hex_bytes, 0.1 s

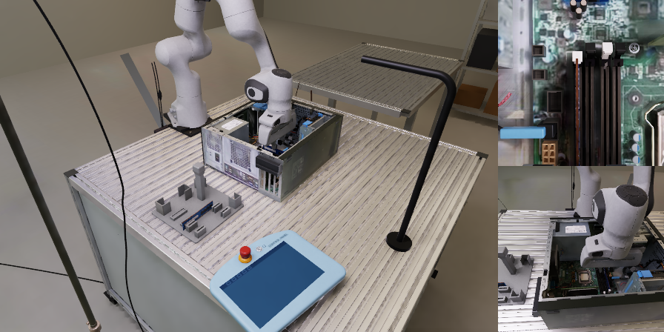R 116 666 1149, 0 100 0, -63 0 -77, 26. Camera 742, 0 56 83, 100 -1 0

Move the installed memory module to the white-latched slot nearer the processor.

800803823800800800A41
